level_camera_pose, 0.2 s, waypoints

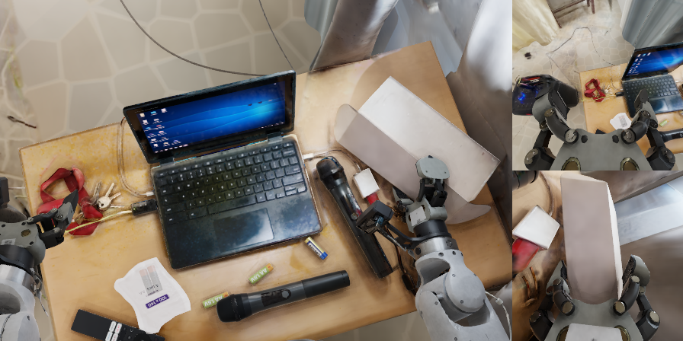R 294 1042 263, -14 25 96, 32 -90 28, 105. L -325 799 165, -10 54 83, 99 3 11, 121. Camera 1104, 0 97 25, 100 0 0
R574761316486525596532410528105 L419700291490554583599503511121

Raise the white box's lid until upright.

R571755315486514598526405517105
